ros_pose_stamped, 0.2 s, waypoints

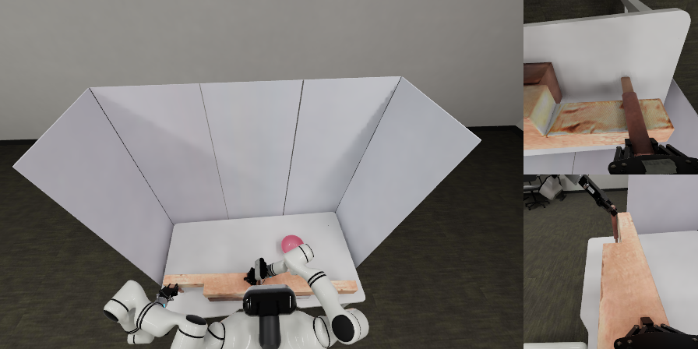R 281 93 157, 1 72 -70, 100 -2 0, 0. L 256 475 182, 68 -1 -73, 3 100 1, 30. Camera -77 34 1421, 66 -4 -75, -5 -100 1
right_pose: {position: {x: 0.2813, y: 0.0935, z: 0.1571}, orientation: {x: -0.658, y: -0.644, z: -0.278, w: 0.273}}
right_gripper: {position: 0.0000}
left_pose: {position: {x: 0.2555, y: 0.4753, z: 0.1819}, orientation: {x: 0.014, y: 0.930, z: 0.001, w: 0.368}}
left_gripper: {position: 0.0297}

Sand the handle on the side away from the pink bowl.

right_pose: {position: {x: 0.2811, y: 0.0901, z: 0.1541}, orientation: {x: -0.659, y: -0.645, z: -0.278, w: 0.269}}
left_pose: {position: {x: 0.2579, y: 0.4379, z: 0.1833}, orientation: {x: 0.013, y: 0.928, z: -0.002, w: 0.373}}
left_gripper: {position: 0.0000}
